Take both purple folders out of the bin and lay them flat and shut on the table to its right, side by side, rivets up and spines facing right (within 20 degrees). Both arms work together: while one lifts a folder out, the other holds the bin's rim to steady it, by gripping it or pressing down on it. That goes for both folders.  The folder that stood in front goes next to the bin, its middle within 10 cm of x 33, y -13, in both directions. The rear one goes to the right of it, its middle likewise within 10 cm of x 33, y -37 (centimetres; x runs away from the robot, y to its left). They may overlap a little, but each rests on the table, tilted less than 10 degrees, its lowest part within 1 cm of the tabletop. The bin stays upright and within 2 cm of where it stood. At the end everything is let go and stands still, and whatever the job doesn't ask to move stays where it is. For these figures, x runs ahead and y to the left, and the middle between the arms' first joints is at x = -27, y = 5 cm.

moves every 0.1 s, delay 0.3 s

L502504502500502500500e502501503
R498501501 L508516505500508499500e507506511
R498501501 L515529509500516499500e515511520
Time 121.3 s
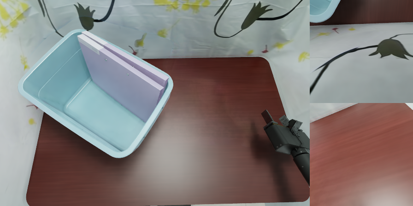C566 R613651305499539592594532487080e569635164 L405575295498600498501498400080e408454226

L520540510500521499500e521516527
L522546510500523499500e525520530
L522549508500523500500e526523531
L521547505500522500500e524523528
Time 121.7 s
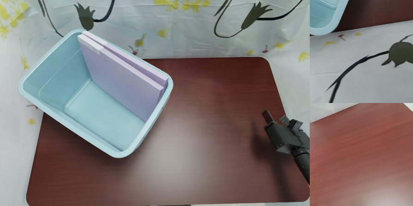C566 R613651305499539592594532487080e569635164 L410585299499600499480499402080e413458233

L517539502500518500500e519519522
L510525499500510500500e511513514
L504511498499504500500e504505506
L500503498
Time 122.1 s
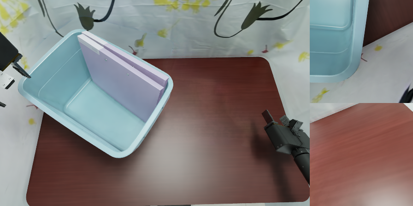C566 R613651305499539592594532487080e569635164 L420603303499600501450500414080e422466243

L499502499
L499502499
L499501498
hold
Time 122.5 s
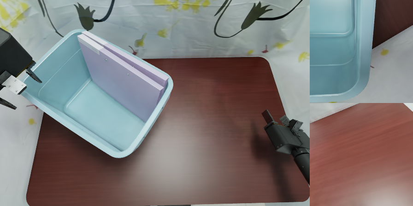C566 R613651305499539592594532487080e569635164 L421605303499600500448500415080e424468245

hold
L499515500500501500500e500507509
L499541498500503500500e501521523
L498548494499504500500e502525526
L499527493e501514515
L499507497
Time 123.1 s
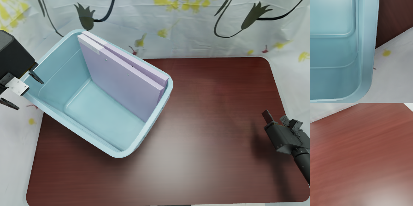C566 R613651305499539592594532487080e569635164 L420614303500600501446501416080e424471249

hold
hold
hold
L500500500500500500460
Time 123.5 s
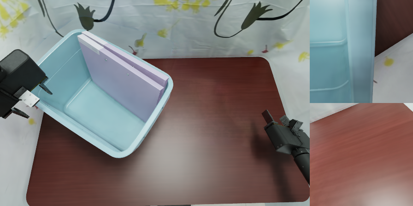C566 R613651305499539592594532487080e569635164 L420619302499600500444499417080e424475253

L500500500500500500460
L500500500500500500460
L500500500500500500460
L500500500500500500467
L500500500500500500486
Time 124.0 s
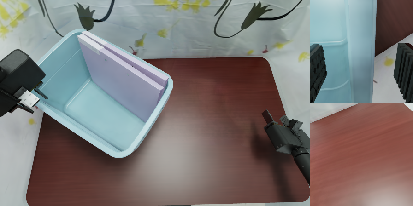C566 R613651305499539592594532487080e569635164 L420619302499600500444499417034e424475253

L500500500500500500487
L500500500500500500487
hold
hold
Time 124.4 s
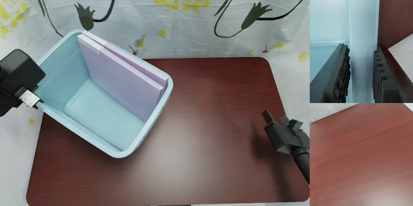C566 R613651305499539592594532488080e571635164 L420619302500600500445500417014e424475253

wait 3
R495498500500497499500
R489495500500495499500
R493496500500497499500e524507489
R479487502500493498500e530509488
R462479502500486495500
R454472504501485495493
R454470504501486495493e521508507
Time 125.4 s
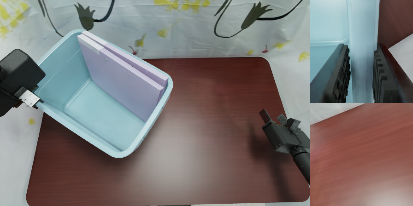C566 R607648305493539592595531494080e575636163 L420619302500600500445500417014e424475253

R453468504501486496494e525510512
R454470504501485494500
R453469505501485495495
R453467505501485496500
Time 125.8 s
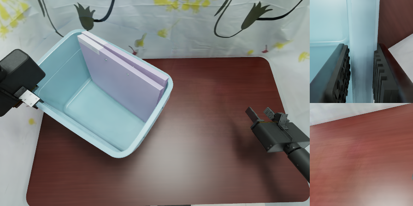C566 R587637306476540588596525515072e582639165 L420619302500600500445500417014e424475253

R453466506501485496495e513508538
R453466506502486496500e514506542
R454467506502486495495
R453468505501485496500
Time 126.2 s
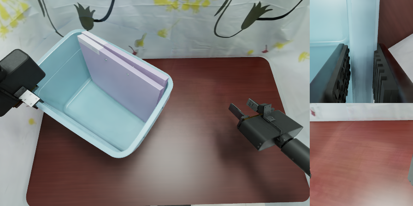C566 R564624307457543580590519538066e586642179 L420619302500600500445500417014e424475253

R452466506502485496495
R452466506502485496500e500493555
R451466506502485497495e501490557
R453467506502486496500
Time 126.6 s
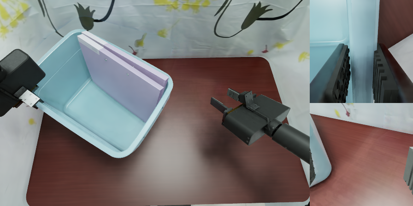C566 R547614308445545571583514555060e587642196 L420619302500600500445500417014e424475253

R453467505501486496495
R452465505501485496500
R461471505502488497500e498479547
R469477504502491498500e505483537
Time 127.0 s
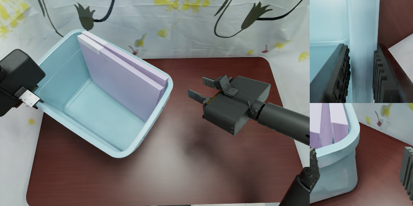C566 R527602309434548558570510571054e585637217 L420619302500600500445500417014e424475253

R486490503501496498500
R497495501
hold
hold
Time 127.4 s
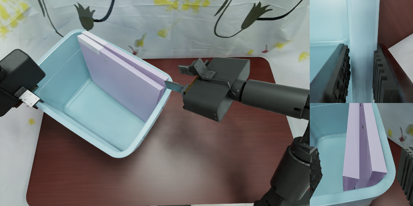C566 R514593311429549550560507580053e582631231 L420619302500600500445500417014e424475253

R498505499499499500500
R496510497
R496513496498500501500
R495514496e512507493
R495513496498500501500e515507495
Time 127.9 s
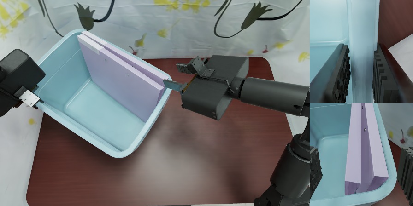C566 R514595310428550549560508580053e583631231 L420619302500600500445500417014e424475253

R497514496
R497513496499500501500
R496514496498500501500
R496514496498500501500
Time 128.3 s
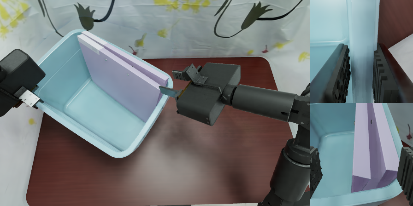C566 R512600308427549548559510580053e586633228 L420619302500600500445500417014e424475253

R495513495498500501500e509505493
R495513497e511505495
R497514500
R497514500
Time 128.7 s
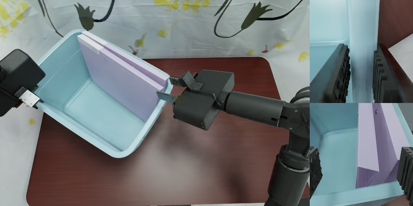C566 R510604307426549546559513579053e587635224 L420619302500600500445500417014e424475253

R497513499
R498508499
R498507500
R498508501
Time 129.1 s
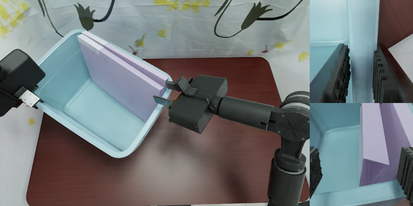C566 R508609307427550546559514579053e589637222 L420619302500600500445500417014e424475253

R497509500
R496506501e505501501
R495503503e505499504
R496501504
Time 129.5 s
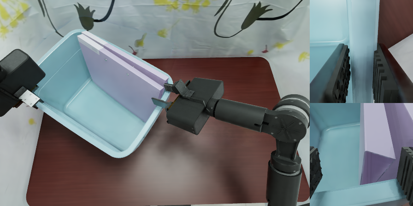C566 R507612307426550546559514579053e589638221 L420619302500600500445500417014e424475253

R496501503
R496501502
R495495494
R493488487
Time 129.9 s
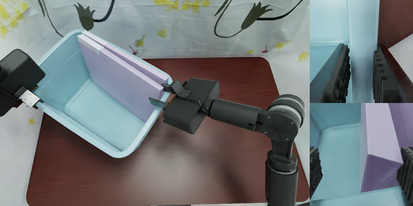C566 R505613308426549546559514579052e590638221 L420619302500600500445500417014e424475253

R495491491
R498497497e503500502
hold
hold
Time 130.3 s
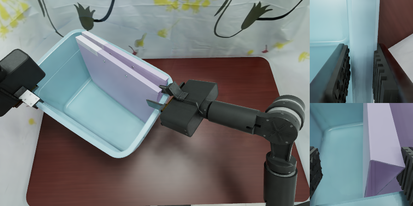C566 R503611305426550546559514579052e588637221 L420619302500600500445500417014e424475253

hold
hold
R495500503
R491500506501500498500
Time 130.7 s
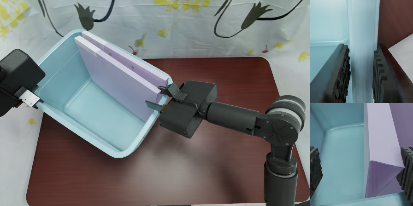C566 R503611305427550546559514579052e588637222 L420619302500600500445500417014e424475253

R489500506501499497495
R488499506501499497495
R488500507502500498500
R488500506502500498500e501495512
R488500506501500497500e503494515
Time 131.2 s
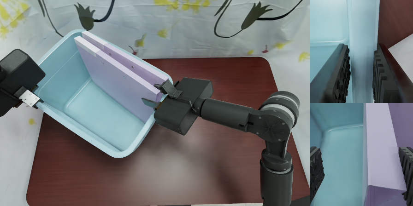C566 R500611307428552546559511580048e587636225 L420619302500600500445500417014e424475253

R489500507501499497500
R489499507501499497500
R489500506501500497500
R488499506502500498494
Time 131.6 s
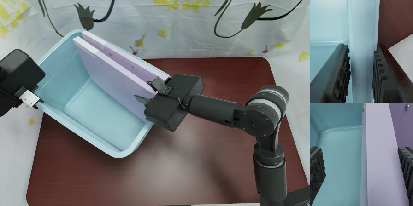C566 R495612310430554547559508580048e586633229 L420619302500600500445500417014e424475253

R488500506502500498494e501493513
R488500506501500497500e503492516
R489500507501499497500
R489499507502499498500
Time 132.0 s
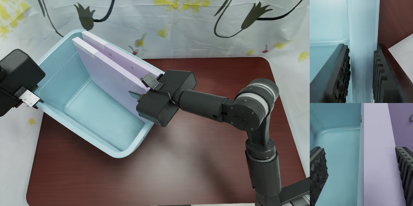C566 R490612312432555548560504580043e584631233 L420619302500600500445500417014e424475253

R488500507502500497500
R493504503501500498494e503495509
R497506500500500500494e509499506
R501510501500500499495
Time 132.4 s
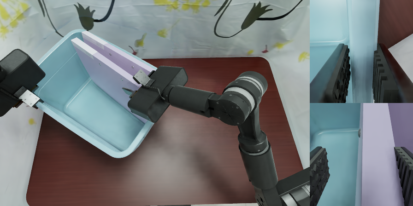C566 R486612315434557549560500580043e584628237 L420619302500600500445500417014e424475253

R501510501
R500506500500500500464
R501502500500500500465
R501501500500500500480
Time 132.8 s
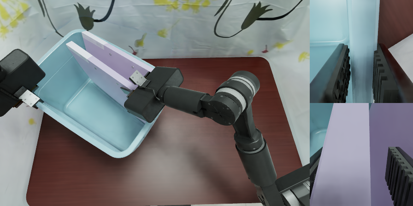C566 R484614316434557549560499580035e585628239 L420619302500600500445500417014e424475253

R500501500500500500480
R500501500500500500480
R500490499
R499479498
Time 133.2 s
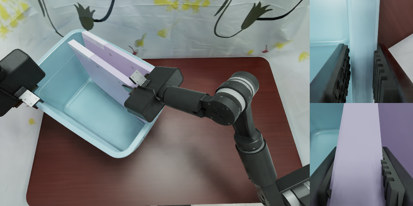C566 R484614316434556550560499580020e585628239 L420619302500600500445500417014e424475253

R498464498499501501490e495483522
R497450498e492476529
R501445498502501502490
R503445495503501504490
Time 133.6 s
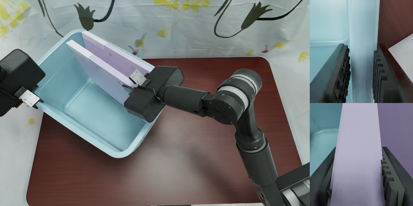C566 R485607314435558548560501580020e583624243 L420619302500600500445500417014e424475253

R506447492504500505490
R509448491504500506490
R511449491504501506490
R511449491505501506490
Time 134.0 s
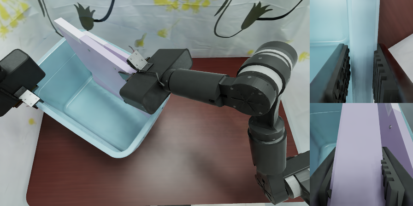C566 R486588312433554550561501579020e580617250 L420619302500600500445500417014e424475253

R510448490505500507490
R510449490504500507490
R510449490504501506490
R510448489505501506490
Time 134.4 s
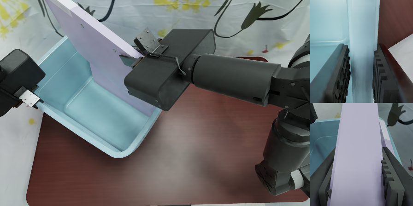C566 R491567308429545554561502579020e578611255 L420619302500600500445500417014e424475253

R508458491504500505490
R506469494503500504490
R503483497
R501494499
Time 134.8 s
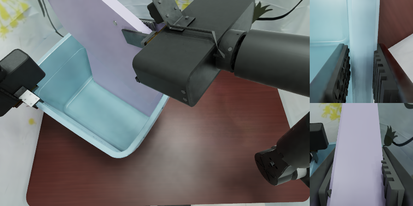C566 R495549304426537556562503579020e576604260 L420619302500600500445500417014e424475253

hold
hold
R507498504499501501490e501500500
R528494514498503502490e504502500
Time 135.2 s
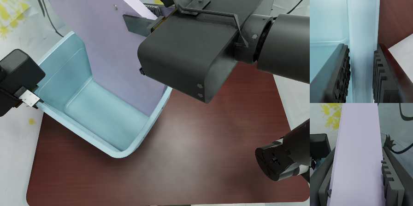C566 R496545304426535557562503579020e575602262 L420619302500600500445500417014e424475253

R556492525497507504490e509504499
R580493532496510507490e514506499
R597498533495512507490e517507499
R605505529494513507490e518506499
R603510522494513508490e519507499
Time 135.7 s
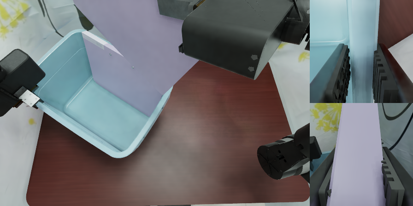C566 R516541312428533562567509573020e578602262 L420619302500600500445500417014e424475253

R592515514494511507490e518507498
R573516507495509505490e515505499
R544510503497506503490e509504499
R517504501e504502499
